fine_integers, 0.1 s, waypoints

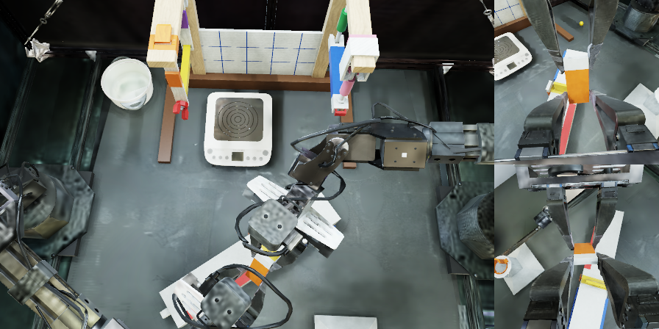R -105 -2 224, -60 38 -70, 59 80 -7, 28. L -134 16 190, 66 -55 -52, -62 -78 4, 29. Camera -183 23 836, 36 2 -93, 5 -100 0
-10536,-191,22433,-7724,-22268,-2250,2833,-13366,1646,19017,23322,-7845,12951,2888

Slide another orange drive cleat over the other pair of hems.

-10533,-278,22400,-7806,-22313,-2178,1538,-13303,1716,18997,23493,-7849,12828,4456
